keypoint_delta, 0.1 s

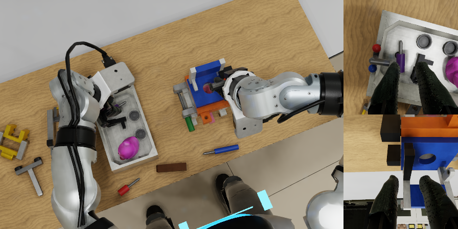R 104 771 276, -16 86 49, -95 0 -31, 24. L -126 863 250, 25 96 11, 53 -4 -85, 17. Camera 951, 0 97 26, 100 0 0

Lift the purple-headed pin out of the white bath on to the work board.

R500500500504500501496500499 L499498501495503501490501508
